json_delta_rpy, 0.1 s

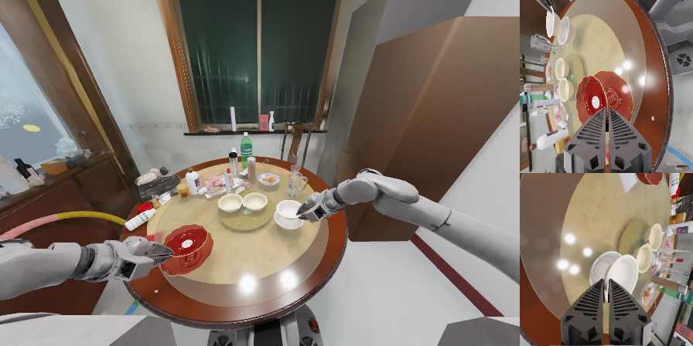R 385 -158 118, 46 34 -82, 58 59 56, 9. L 198 351 115, 56 -24 -80, -76 23 -60, 2. Base. Camera -117 25 636, 86 0 -50, 1 -100 0

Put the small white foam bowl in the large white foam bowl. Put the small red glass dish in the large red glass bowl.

{"right": {"position": {"x": -3.0, "y": 3.2, "z": -4.8}, "rotation": {"roll": -0.1, "pitch": 1.0, "yaw": 0.5}, "grip": 0.07}, "left": {"position": {"x": -0.6, "y": 1.4, "z": 0.7}, "rotation": {"roll": -0.2, "pitch": 0.1, "yaw": -0.2}, "grip": 0.00}}
